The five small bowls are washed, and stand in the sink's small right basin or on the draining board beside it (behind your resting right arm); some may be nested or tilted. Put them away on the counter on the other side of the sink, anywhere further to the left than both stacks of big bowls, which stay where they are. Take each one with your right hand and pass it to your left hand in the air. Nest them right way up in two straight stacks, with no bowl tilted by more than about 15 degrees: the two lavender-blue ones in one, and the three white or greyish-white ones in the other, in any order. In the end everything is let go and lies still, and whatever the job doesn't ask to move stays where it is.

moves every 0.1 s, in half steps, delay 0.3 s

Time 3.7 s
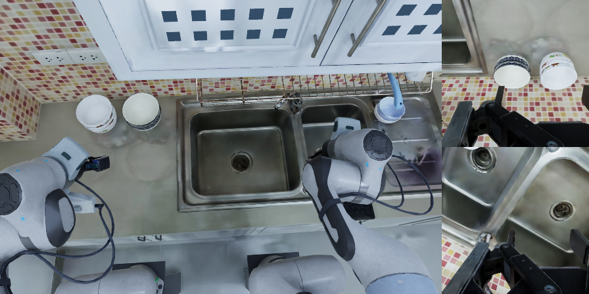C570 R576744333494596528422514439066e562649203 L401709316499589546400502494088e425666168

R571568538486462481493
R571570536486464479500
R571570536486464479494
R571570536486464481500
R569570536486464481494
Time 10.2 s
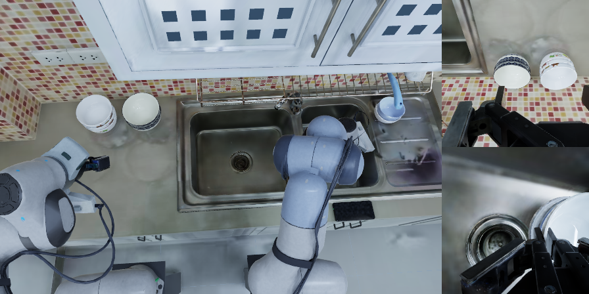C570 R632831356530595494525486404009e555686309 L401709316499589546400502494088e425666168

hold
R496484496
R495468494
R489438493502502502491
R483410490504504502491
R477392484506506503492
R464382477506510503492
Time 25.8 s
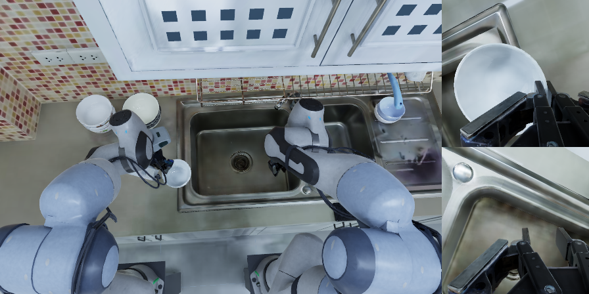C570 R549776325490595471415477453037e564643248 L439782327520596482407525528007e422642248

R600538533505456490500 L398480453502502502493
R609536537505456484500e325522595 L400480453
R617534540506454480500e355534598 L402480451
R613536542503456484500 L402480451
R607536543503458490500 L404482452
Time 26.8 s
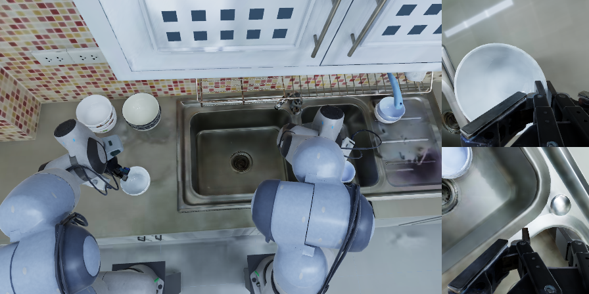C570 R583790332506597477450483415037e536647270 L402782320520597483407524527007e415641243

R592552546502458498500 L407478464
R592558546502458496500 L405480464
R590562546502458496500 L405484466
R586568546500458496500 L403490466
R584572545500458498500 L400494467
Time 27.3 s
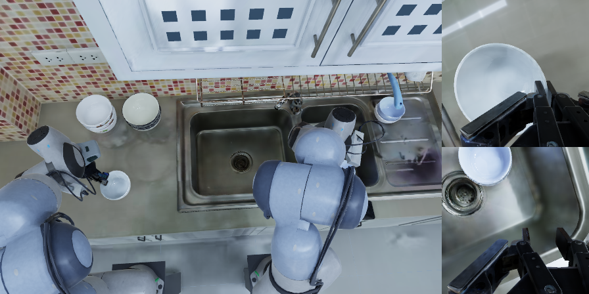C570 R599797337512598483473486405037e538653281 L384781315519597485406522527007e412641242

R584574547500458498500e546568576 L398500469494504501493
R582576549498460498500 L398502469494504503493
R580578551498462500500 L398504469494504503493
R578578551496462500500 L400504469494504501493
R570580552494466499500 L400504469494502501493
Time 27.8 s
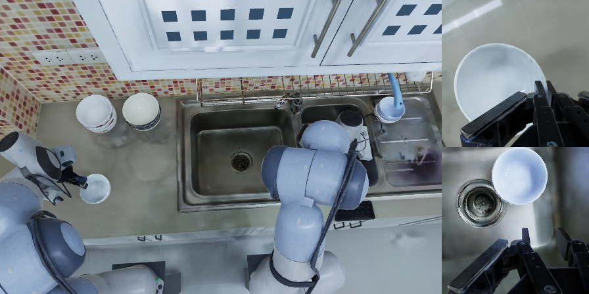C570 R613806344517598488498488401037e544662292 L366779312519597487406522527007e409642243

R562580553494470499500 L398504469494502501493
R556582555492474499500 L402506472494502499493
R542570546492480499500 L404508474494502499493
R531560533494484499500 L406512476
R520548520494488499500 L411514480
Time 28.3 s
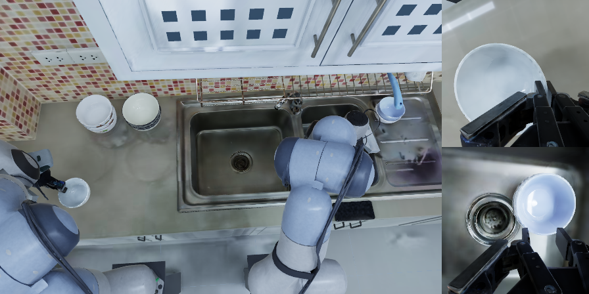C570 R625816352519598490517487402037e552671300 L347779308517598487406520527007e404644249

R511536511494490501500 L437512485
R507528507496492502500 L447514487
R506524503496494504500 L455514488
R506522501496494504500 L459514488
R506524499496494504500 L463514487
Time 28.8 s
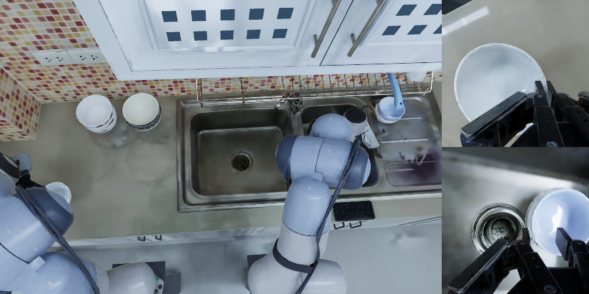C570 R629822357521597490522485404037e555679305 L331781304515598486406519528007e399648256

R506524499496494504500 L473510488
R506522499496496502500 L481510490
R504518500 L485508491
R500510502 L487508491
R498504504 L487508491
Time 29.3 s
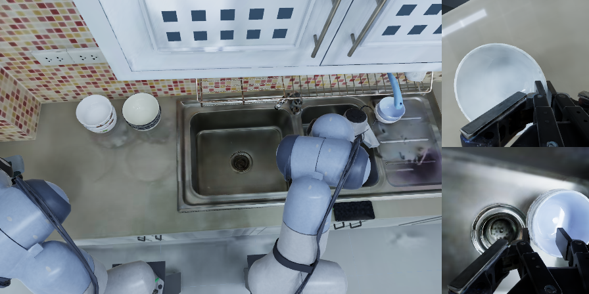C570 R630823357521597489524484404037e555680306 L323784303515598485406519528007e396651261

R498498502 L485510491
R498494502 L487510491
R498494500 L491506491
R496494498 L497504492
R496494496 L503502492
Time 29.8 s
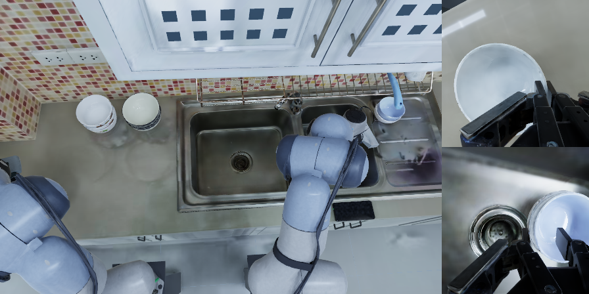C570 R630826357521597489525483405037e556682307 L320785303515598485406519528007e394652263

R496494496 L505500492
R496496496 L505500492
R496496496 L504500494
R498496496
R498496496
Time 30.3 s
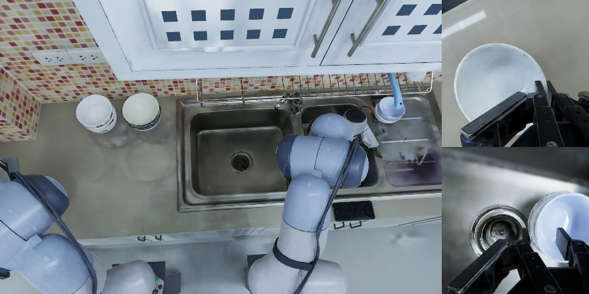C570 R630826357521597489525484405037e556682307 L319786303516598484406520528007e393653264

R499496494
R498496496
R498496496
R498498496
R498498496
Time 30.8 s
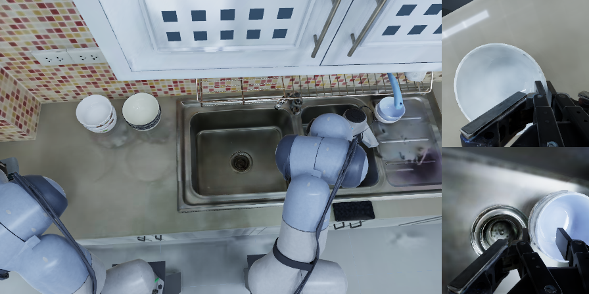C570 R630825358521597489525484405037e555682307 L319786302517597484406521528007e393653263

hold
hold
hold
hold
hold
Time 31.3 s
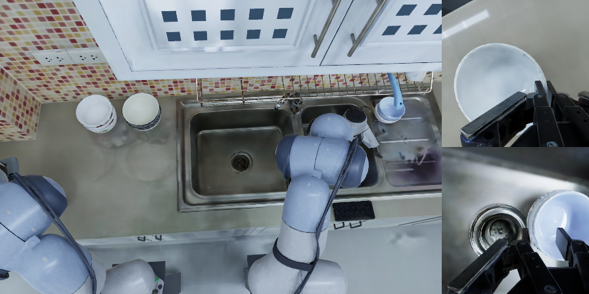C570 R630825357521597489525483405037e555682307 L319786302517597484406521528007e393653264

R504514502 L498506502498500504493
R506526504504502498500 L496512504497500508493
R508538505 L496526504495500510493
R510548505 L496534504495500512493
R510554505 L498540502493500511493
R511548507 L500534500493500511493
R513544511 L500530500495500510493
R513540513 L500524498495498508493
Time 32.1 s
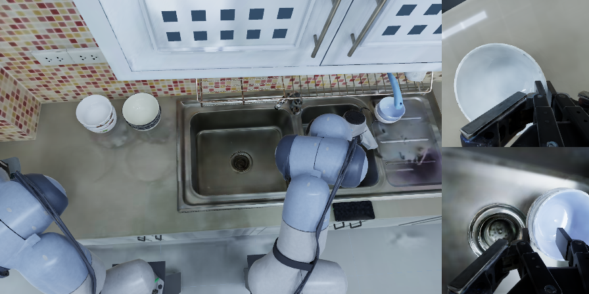C570 R629827356521597489524484404037e555682307 L319788303516597484406520528007e392654265

R513538517 L500522496497498508493
R512536519 L500520496497498506493
R513536517 L504518496497498506493
R511534513 L506518497499498506493
R511532513 L506514497499498506493
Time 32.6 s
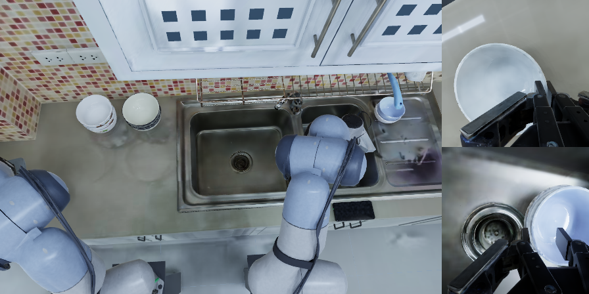C570 R629831354521597488524483404037e556685309 L318793303514597482406519529007e391656268

R511528515 L504510496499498506493
R511524517 L504506496499496506493
R511522517 L504506498499496506493
R511522517 L504506498499496506493
R511520515 L504506498499496506493
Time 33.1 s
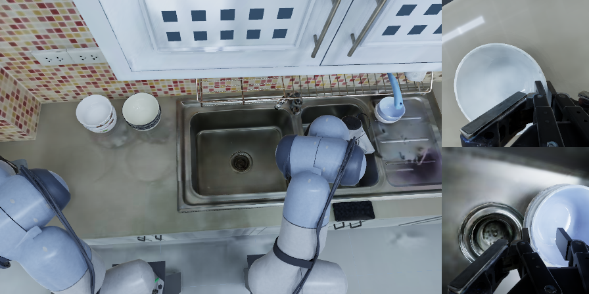C570 R629833354521597488523483404037e556686309 L319795303514597482406519529007e391657268

R509516511 L504504498
R507510509 L504500498
R501502506 L504498498
R498498504 L504498498
R496496500 L502498496
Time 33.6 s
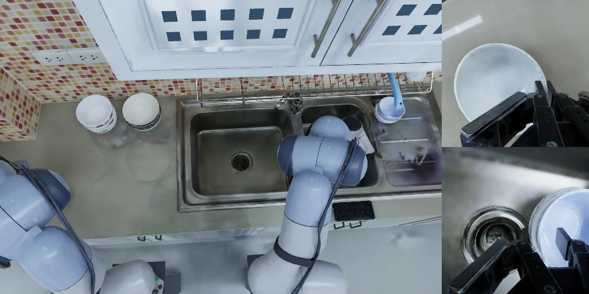C570 R631836355521597490524485404037e558688310 L319796303512598482405517527007e391657268

R496494498 L502498496
R496496496 L502498496
R496496496 L502498496
R496496496 L502498496
R496496496 L502498496
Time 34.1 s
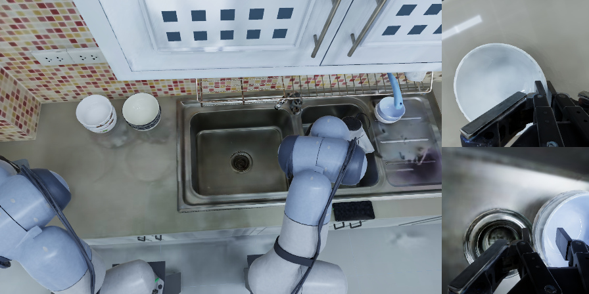C570 R631837356521597490524485404037e558689310 L319796303512598482405517527007e391657268

R496496496 L502498496
R496496496 L502500496
R496496496 L500500496
R496496496 L500500496
R496496496
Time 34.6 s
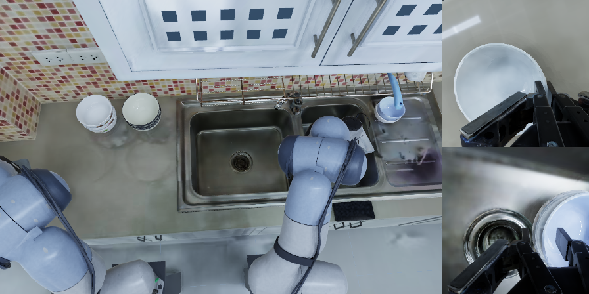C570 R631837356521597490524485404037e558689310 L319795303511598482405516527007e392656268

R496496496500500500463 L500500496500502498525
R498496496500500500463 L500500496500502498525
R498496496500500500465 L500500498500502498525
R500496496500500500481 L498498500500502500513
R500498498500500500493 L494494503
R502498500500500498493 L494494505
R502498500500500498493 L494494505
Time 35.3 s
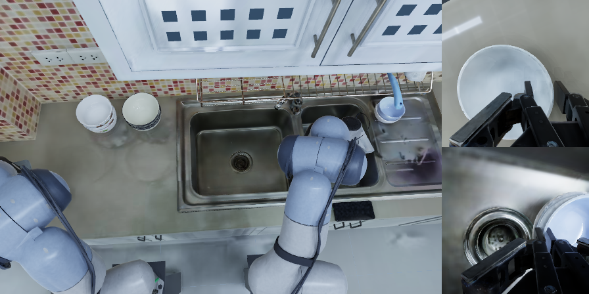C570 R631836356521597490524485404007e558689310 L320796302512598481405517527031e392656268

L494494505
L496494506
L496496504
hold
R502488500 L500484500
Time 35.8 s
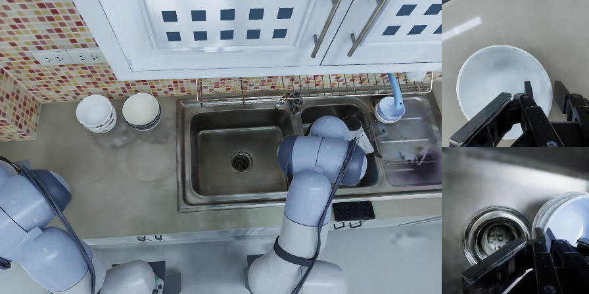C570 R630836356521597490524485404007e558689310 L320796302511598481405516527032e392656268

R500474500 L500470500
R500450500 L504444502
R498428500 L510422505
R481400492508506503493 L547412512500494496500
R465378485514510503493 L585410519500490496500
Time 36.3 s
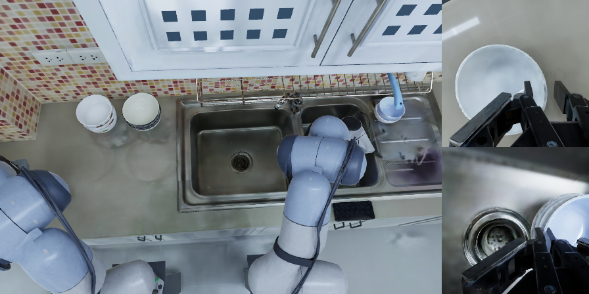C570 R631834356522597491524485404007e557687309 L318793303510598482405515529032e393655267

R452380480516516505493 L607432519500488496500
R443386481515520507493 L619454514502488496500
R441400487513522507493 L618472508502488496500
R441410487511524507493 L614482502502486496500
R441416483507526507493e478428428 L610486503500486498500
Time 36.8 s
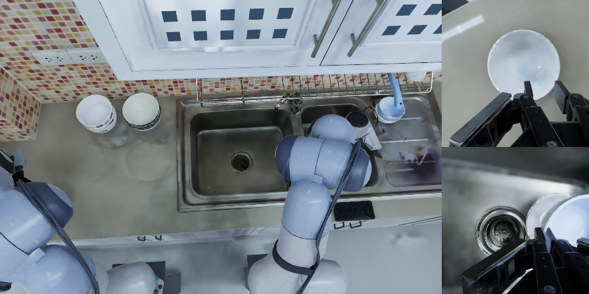C570 R629816356522597496520492402007e553674302 L327779306512598482405516528032e398649258

R443418481505526506493e482432426 L608488507502488498500
R446420475506526504493 L609488511502488500500
R449418467504526504493 L607488513502488500500
R447418463504526504493 L605488513504488500500
R441422461501528506493 L603488513504488500500
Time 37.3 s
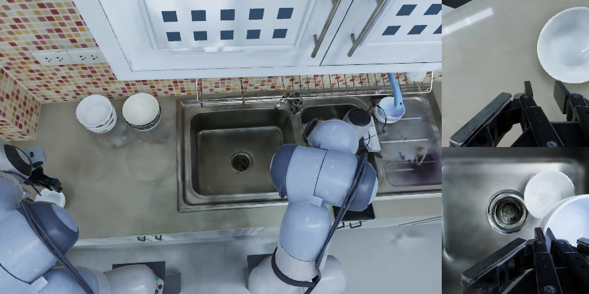C570 R618800353519598501506500400007e548660290 L346775308515597484405519523032e405644248

R437426460501528506493 L603490513504488500500
R435428460501530506493 L603490513504488500500
R431436464501532506493 L603490513506486501500
R425440467501534506493 L605490515506486501500
R424444471501534506493 L605490515506486501500
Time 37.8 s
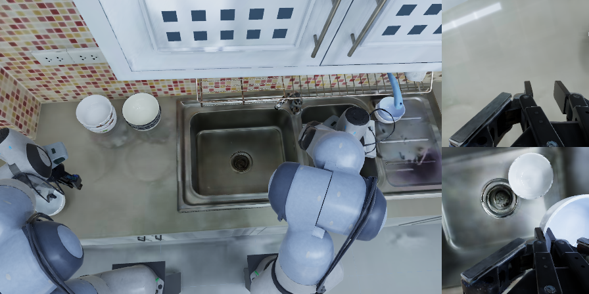C570 R607788346516599499488501401007e545649274 L365774311518597484404521520032e409641240

R422450477501536506493 L607488515506486499500
R421456481501536506493 L609488517506484499500
R425458484502536504493 L609488517506484497500
R427462488500536502493 L609490517506484497500
R426464492500538500493 L609490517506484497500
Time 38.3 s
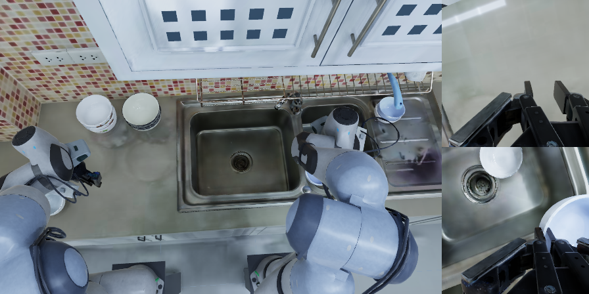C570 R591781338511599494468498405007e551643257 L382773313517597486403520517032e412640233

R428466494498538500493 L607490517506484497500
R430468494498538498493 L607488517506484497500
R430470496498538498493 L607488517506484497500
R428472498498538498493 L607488515506484497500
R424472499498540500493 L607488515506484497500
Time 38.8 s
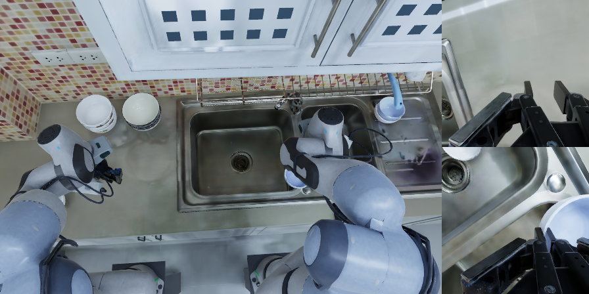C570 R572779333504599490447494415007e557641248 L401771315519597488403521513032e415640228

R420472501498540502493 L607488515506484497500
R419474503496540502493 L605488515504484494500
R419474505496540502493 L605490513504482494500
R419476505496542502493 L605490513504482494500
R419476507496542502493 L603490513504484496500
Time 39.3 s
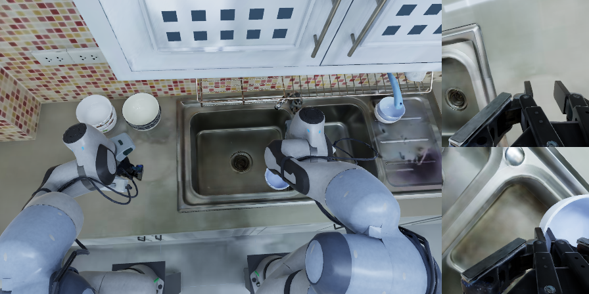C570 R555778330500599487430491429007e558641245 L419770318520597491403521510032e417640225

R417476507494542501493 L605490513504484496500
R417476509494540499493 L605490513504484496500
R417478511494540499493 L603490515504484496500
R417480513494540499493 L603490515503484494500
R414480515494542499493 L605490517503484494500
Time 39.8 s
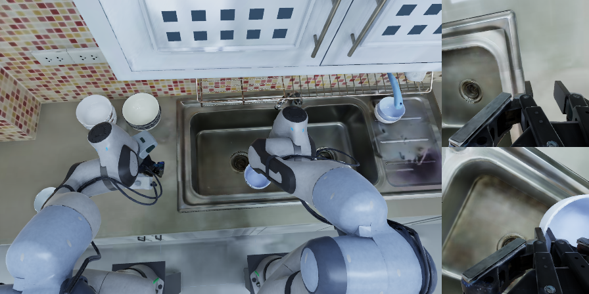C570 R537777328493598483416485447007e555641245 L438768321522597493403523506032e419640225

R416482517494540499493 L605490521503484494500
R422484519494538497493 L600492523500484496500
R432488522494534497493 L592496522500484496500
R443490527496530496493 L582500523498486496500
R455492530496526496493 L570506522499486494500
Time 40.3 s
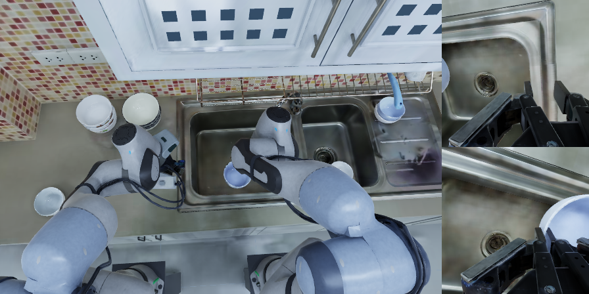C570 R519775325485597481407480468007e553641246 L455766322523597497403524502032e421640225

R463492535498524496493 L560510521497488494500
R471492540501520494493 L550512520496488496500
R474492540501516494493 L546512520496488496500
R476492540501514494493 L544512520496488496500
R478492540501514494493 L543512518496490496500
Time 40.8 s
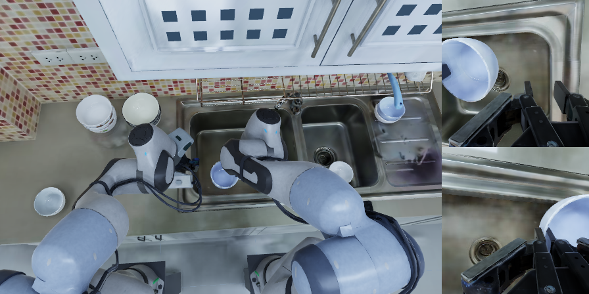C570 R508775323480596480404477483007e551640246 L466764323524597500403524500032e422640226

R478492540501514494493 L543512518496490496500
R479494538503514494493 L543512516496490496500
R481494538503512494493 L539512515496490496500
R487494539503510494493 L533512515496490496500
R491494537503508494493 L529512515496490496500
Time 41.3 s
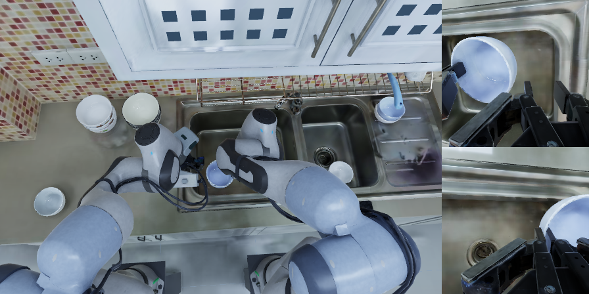C570 R504774323479596480403476489007e550640247 L470764324524597500403524499032e423640227

R495494540503508494493 L525512514496490496500
R495494540503508494493 L525512512496490496500
R495494540503506494493 L521512512496492498500
R497494540503506494493 L513510509
R497494534503504494493 L505506506
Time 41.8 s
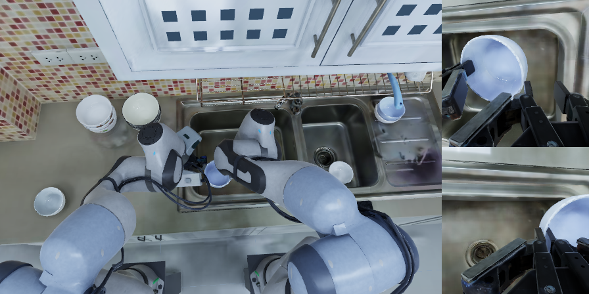C570 R503775323479596480403476491007e549640247 L473764325525597500403525497032e424640228

R500498524
R503500512 L496496500
R506500504 L494494497
R506498499 L494494497
R504494496 L494494497
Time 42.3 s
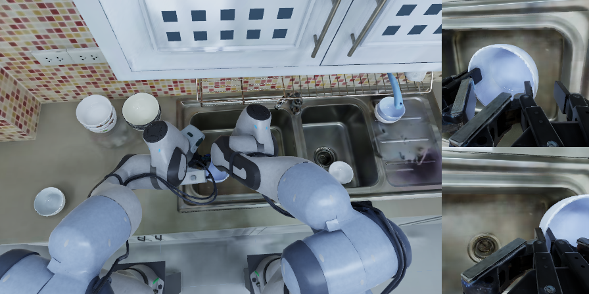C570 R502774328481596482403479493007e547641249 L476766326526597499404526494032e425640232

R501494494 L494496496
R499494494 L496496496
R499494492 L496496496
R499494494 L499496494
R499494494 L499496494
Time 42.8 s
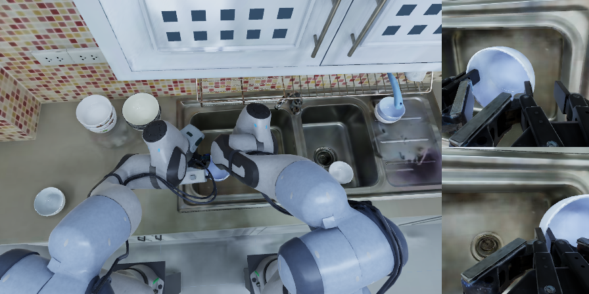C570 R502774329481597482402480493007e546641250 L475766327526597499404526493032e425640232

R498494496 L496496496
R500494496 L496496496
R500496496 L496496496
L497498494
R502502496 L497500494
R502504496 L497502494
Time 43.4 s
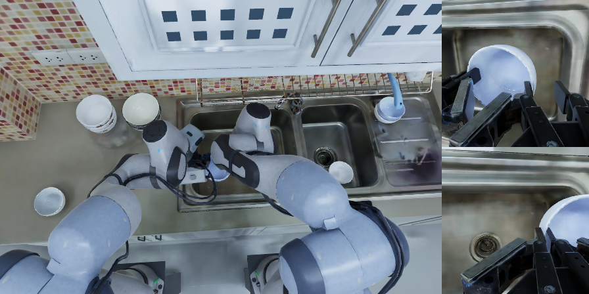C570 R502774328481596482402479493007e546641249 L475765327526597500404526493032e425640232

R504504496 L498502496
R502504498
R502504498
hold
hold
